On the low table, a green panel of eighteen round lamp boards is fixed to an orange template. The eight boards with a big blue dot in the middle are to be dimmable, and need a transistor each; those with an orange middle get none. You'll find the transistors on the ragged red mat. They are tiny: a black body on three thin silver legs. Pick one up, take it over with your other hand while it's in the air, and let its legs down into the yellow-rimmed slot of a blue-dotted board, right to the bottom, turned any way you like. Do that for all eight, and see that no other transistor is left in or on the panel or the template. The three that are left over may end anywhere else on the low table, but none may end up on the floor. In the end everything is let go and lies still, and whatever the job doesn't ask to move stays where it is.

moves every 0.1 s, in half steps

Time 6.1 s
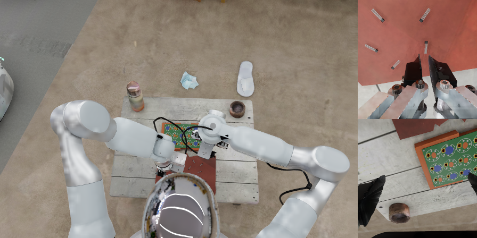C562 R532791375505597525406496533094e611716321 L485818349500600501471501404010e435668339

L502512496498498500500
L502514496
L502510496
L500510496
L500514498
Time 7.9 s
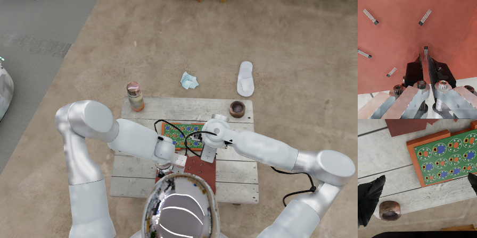C562 R530791375499595530404490527094e615716318 L485823349500600500472500404009e436672341

R493506480519472513500e551478447 L502504496500500500492
R495502482521472509500 L502502494
R491502482521474509500 L502498494
R487506479521474509500 L504488496497506490500
R487510477521474509500 L506476500495512482500
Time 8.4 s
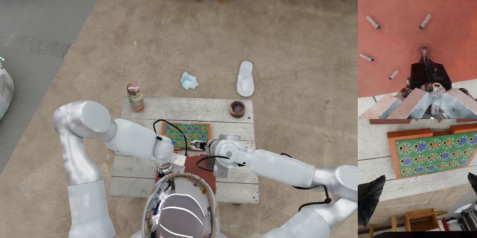C562 R526790373477585548403476495094e626715305 L487822349505600499469501405002e434671340

R485512477518476507500 L501462518493518476499
R485512479516478505500 L506452534493522472499
R479510481518478505500 L507452558495520474499
R479512483518480503500 L511456563495520474499e445512487
R487512483508488502500 L507472548499512484499e462516494
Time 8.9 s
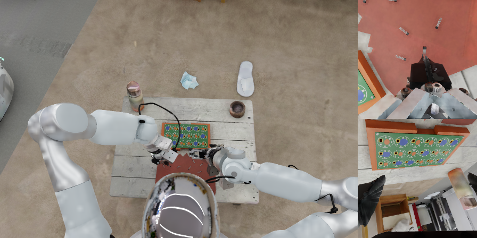C562 R521791371463574556407475473094e631717297 L489811358526596490452504412002e421669335

R483512485508488502500 L514478541497512484499
R474506491518484503500 L526474533493522480499
R467514486518484501500 L521476549493522482499
R463518484516484499500 L522478543493522484499
R461516488516484497500 L522484535493520488499
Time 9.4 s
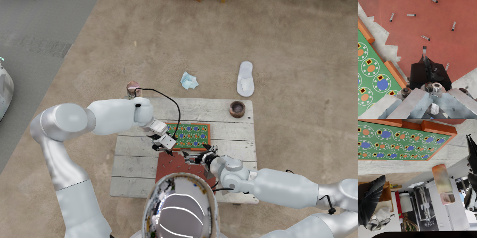C562 R514791370456565562412479458094e631719296 L493805366537590478438506422002e420674337

R467516490516486497500 L520486529491522490499
R474514493516486497500 L519488523489522491499
R478516493514486495500 L517490523492520492499e515548521
R482514497516488495500e496522498 L515492519494514496499e511540515
R484512497516488497500e498522496 L517492515496510498499
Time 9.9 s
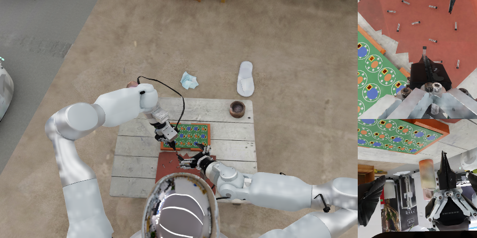C562 R507793370449555566418492443094e628723299 L497802371536586464425504434002e425684342

R486514495514486497500 L517492511498506502499
R488514499516484497500 L515492511500502506499
R490514501512490497500 L513492509e504508504
R494516500506494496500 L512490507500500504499e500510502
R492510500 L512490503
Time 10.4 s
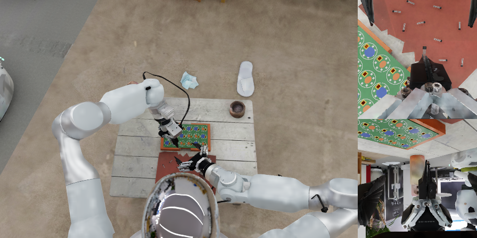C562 R504795370443549566424500435094e628725299 L500801373532587463424501435002e428685343

R496508502 L512488499500500502499
R498506502 L506492498
R498504500 L504494496
L504498494
L504498496
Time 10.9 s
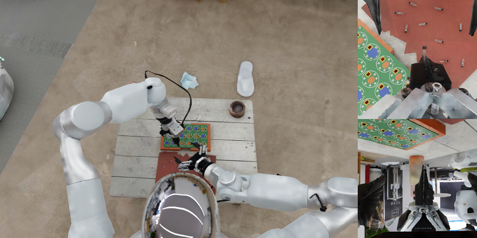C562 R503796371443549566424500435094e627726300 L501799373532587463424500435002e428685343

L504498496
L504500496
L502498496
L502498496
L504500496
L504500496
L502498496
L502500496
L504500496
L504500496
L502500496
L502498496
L504498496
L504500496
L502500496
L502500496
L504500496
L504498496
L502498496
L502500496
L504500496
R500502502500500500460 L504500496
R498504504500500500460 L502500496
R496504506500500500460 L502500496
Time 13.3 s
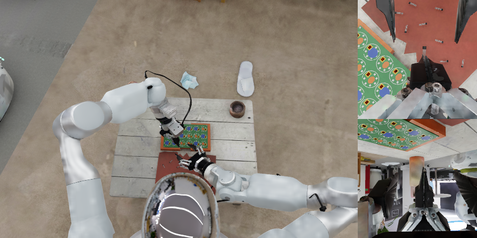C562 R503797371444549566424500435061e627726300 L501799373532587463424500435001e428685343

R496504508500500500460 L504498496
R496504508500500502460 L504498496
R496506506500500502470 L502500496
R496504504500500500485 L502500496
R496502502500500500495 L504500496
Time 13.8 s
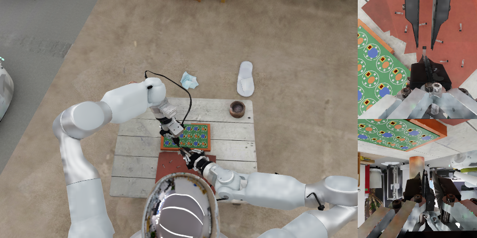C562 R502797372443549566424500435014e626727301 L501799373532587463424500435002e428685343

R500502502500500500485 L504500496
R502502502500500500486 L502498496
R500502502500500500492 L502498496
L502500496
L502500496
L504500496
L504500496
L504498496
L504498496
L504500496
L504500496
L504498496
L504498496
L504498496
L504500496
L504500496
L504498496
L504498496
L504498496
R500498500 L504498496500500500514
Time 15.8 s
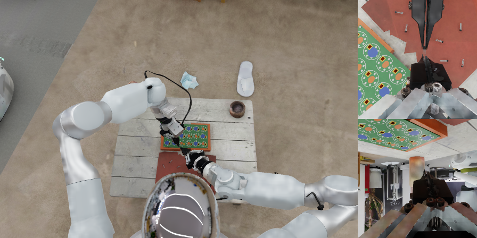C562 R502798373443549566424500435003e626727301 L501799373532588463424500435002e429684343

L502498496500500500509
R510494497492508498498 L496494500504508504506
R522490497484514499498 L488492509508516508500
R531480510478518501498 L484496505515524511500
R545484526474524499498 L478504501519528513500e500486496
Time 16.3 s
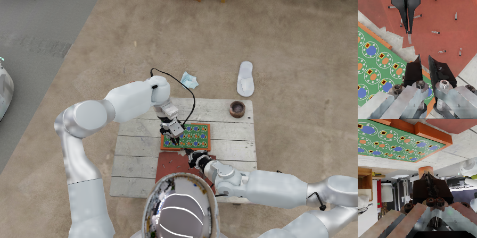C562 R508799373452560564417492445003e626725301 L498799375521592467416500445010e431681343

R548484539476526497498 L481510489519530511500e492490494
R544488544476524497498 L491512484518530507500
R543494548476524497498 L493514482520532507500
R543496550476524497498 L491514482521532509500
R541500550474524497498 L491516480518532507500e490498497
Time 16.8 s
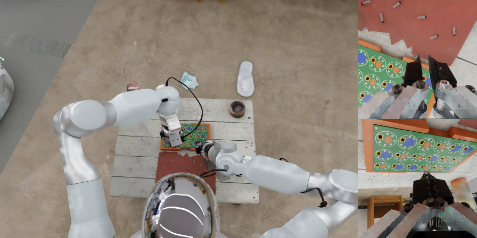C562 R520801381467577554407483469003e625722305 L495802373506598482404501471010e431677342

R541502552474526497498e481504525 L491518482518534505500e482506497
R535504550476526497498e476508529 L499518480516534501500
R528510543474526499498 L499518480516534501500
R522514533472526499498 L495516484516534501500
R520510533474526497498 L493518482514534501500e478512497
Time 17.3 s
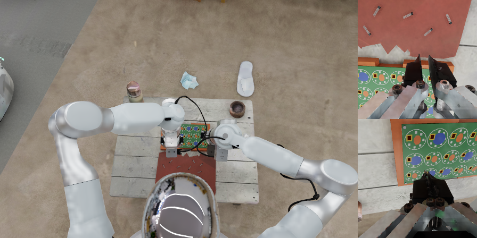C562 R529805389480590538402480497003e618723313 L493806370501600497400501502010e429676341

R513508527474524497498 L493520482512534499500e472520499
R509508524474524497498 L499522480510536497500
R507508520474524497498 L499520482508536498500
R505508516472524497498 L497522484506536498500
R503508514472526497498 L493520488504536500500
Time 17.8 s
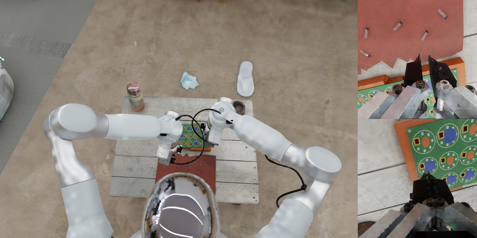C562 R532809392489598515404485524003e609722323 L493811368503600506406501534010e424679341

R501506514474526497498 L495518488504538500500
R499506512480520497498 L498516492500538500500e490516503
R499506510486514499498e469476528 L495518490496536502500e498514504
R496508506494506500498e483470517 L500516498496534504500
R504508508 L498514500494536506500
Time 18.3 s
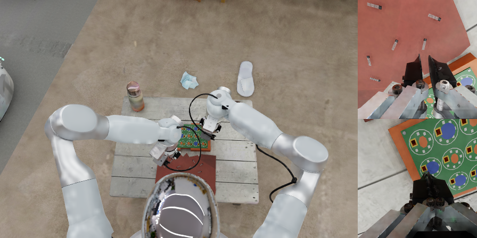C562 R531812393491600502408491538003e601720329 L492814366503600504421500562010e424682341

R502506502 L498514500494526506500
R498506502 L500514504496516504500e540486508
R498504502e496484506 L502508502496510502500e536482504
R498502498e496484504 L492502508
R502496502 L494500506
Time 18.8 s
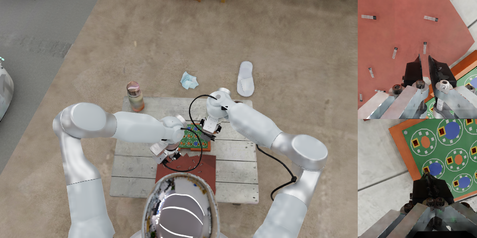C562 R532814393491600502408491538003e600718329 L492817366500600499431501573010e430681343

R498494502
R496496500
R496496500
R496496500
R496496500
R496496500
R498496500
hold
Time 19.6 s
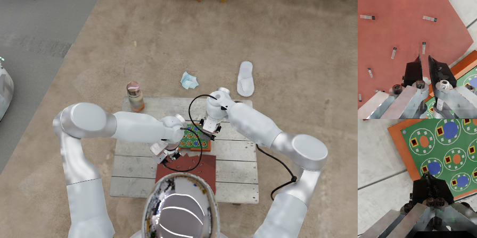C562 R531813393491600503408491538003e600718329 L492817366500600499431501573010e430680343

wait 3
R500500502 L500506500
R502502502 L500510502
R502504502 L500512500e522490501
R500504500e496484504 L500512502e528484501
R500506500e496480506 L496510504
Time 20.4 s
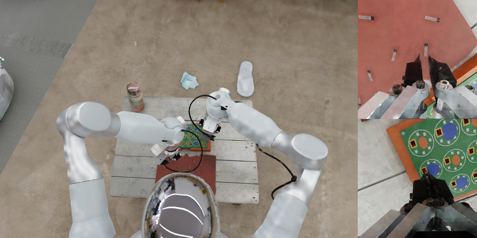C562 R531814393491600503408491538003e600717330 L492819366500600499432501573010e434679343

R504504502 L496510504502502502500
R502504502 L500508502
R500506502 L500510498
R500510502 L498510500e516494501
R500512500 L498510500e518492501
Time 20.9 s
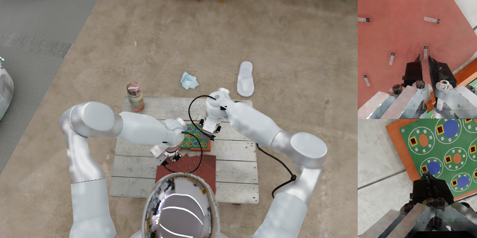C562 R531814394491600503408491538003e600715330 L492821366500600500433500574010e436680343

R500516498e494494504 L498506504
R500500500 L500500500
L500500500
R500508498
R500510498
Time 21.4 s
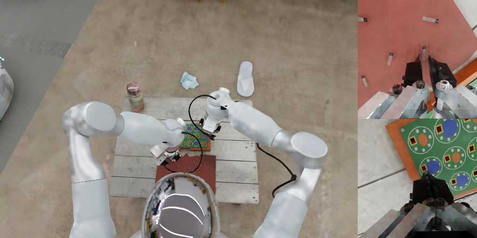C562 R531814394491600503408490538003e600715330 L492822366500600500432500574010e437679343

R500508498
R502504498
R502504498
R502504498
R502500498
R502494498
R500494500
R500496502
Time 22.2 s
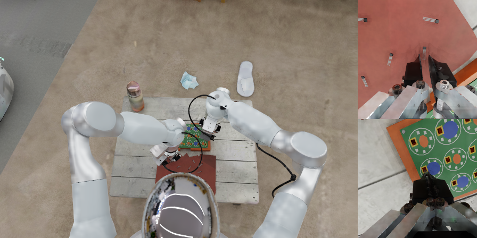C562 R531814394491600503408491538003e600715330 L492822366500600500432500574010e437679343

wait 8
R502502498
L500502500
R500504498
R498504498e494488504
R498506498e494486506
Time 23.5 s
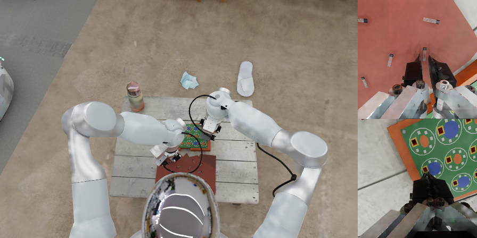C562 R532814394491600503408491538003e600714330 L492822366500600500432500574010e437679343

R500504500
R498504500 L500502502e510494499
R498508500 Le510494499
R498512500
R498516498
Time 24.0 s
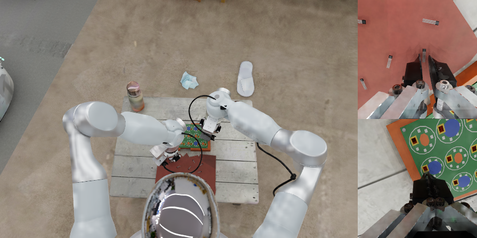C562 R532814394491600503408491538003e599713331 L492822366499600500433500574010e438679343

R500500500 L500500500
R500500500
hold
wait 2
R500498500
R500492500
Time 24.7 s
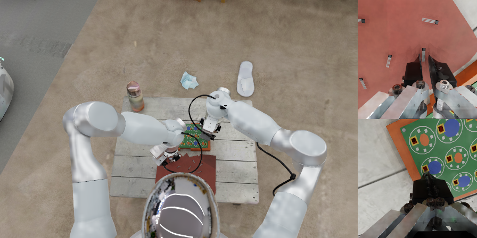C562 R532814394491600503408491538003e599713331 L492822366499600500432500574010e438679343

R500492500
R498496500
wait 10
R500500498
L502500502
R500502498
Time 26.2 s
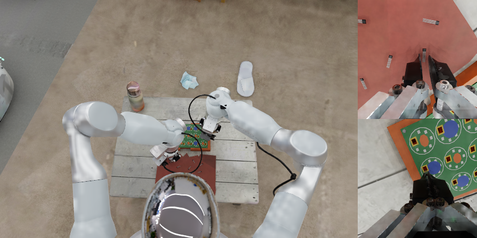C562 R531814394491600503408491538003e599712331 L492822366500600500432500574010e438679343

R500504498
R500504500
R500506500
R500506500
R500508498e496492504 L502500500
R500512500e494492504
R500500500
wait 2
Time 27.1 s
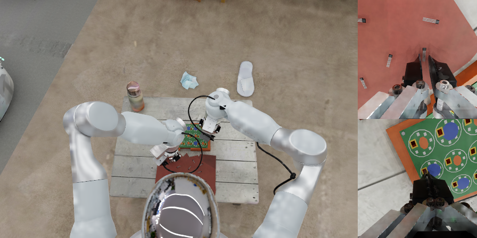C562 R531814394491600503408491538003e599711331 L492822366500600500432500574010e438679344

hold
hold
R500496500
R500492500
R500494500
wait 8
R500496500500510500498
R500494502500520500498
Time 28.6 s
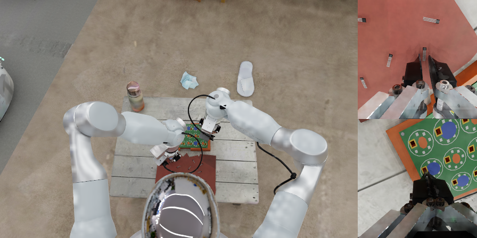C562 R531813394492600503410491543003e599711331 L492822366500600500432500574010e438679344

R500494500500528500498
R500496500500536500498
R500498498500538500498
R498502496500536500498
R498504496498536500498
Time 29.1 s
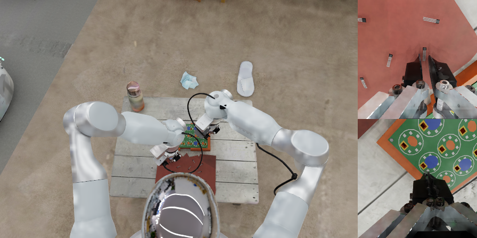C562 R531812394494600506429491570003e600711331 L492822366500600500432500574010e438679344

R498506496498536502498
R498506498500536502498
R498506496500538500498e498498502
R498506496498538500498e496498502
R498504500500536500498
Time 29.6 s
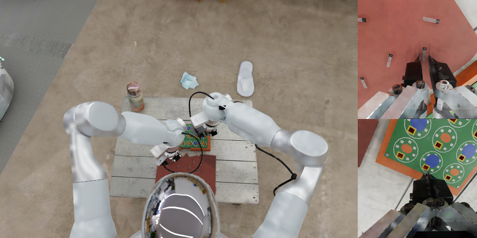C562 R532812394496600508458491590003e599712331 L492822366500600500432500574010e438679344

R498502502502526500498
R496504498500516500498
R496506496498508500498
R496504498
R500504500
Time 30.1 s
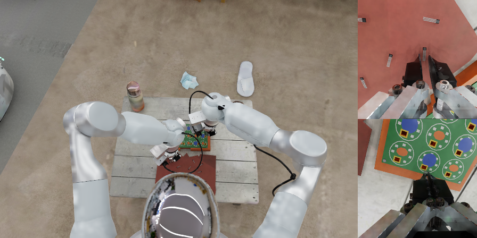C562 R531812394497600508468491594003e599713331 L492822366500600500432500574010e438679344

hold
hold
R498504498
R498504498
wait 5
R500502500
R500504500
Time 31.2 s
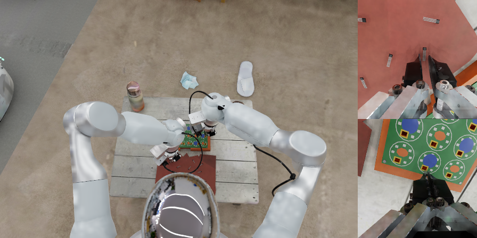C562 R531813394497600508468491595003e599713331 L492822366500600500432500574010e438679344

R500504500
R500506500
R500506500
R500506500
R500506502
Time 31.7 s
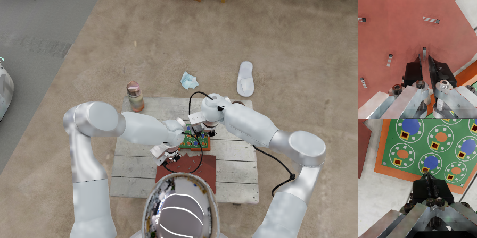C562 R531814394497600508469492595003e599714331 L492822366500600500432500574010e438679344

R500510502e498492502
R502512502e498492502
R502512502
R500510504
R500508502
